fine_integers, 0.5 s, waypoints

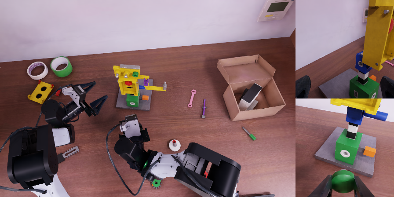R 339 43 104, 95 5 -30, 10 -99 13, 25. L 446 162 172, 58 -81 3, -82 -58 0, 76. Camera -1 1 919, 47 -3 -88, -9 -100 -2
33881,4336,10393,24885,2362,18270,2498,44572,16188,17223,16198,-8309,16659,7587

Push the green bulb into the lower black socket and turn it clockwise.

38109,5448,16943,22571,-7232,23439,0,44606,16182,17267,16251,-8337,16603,7766
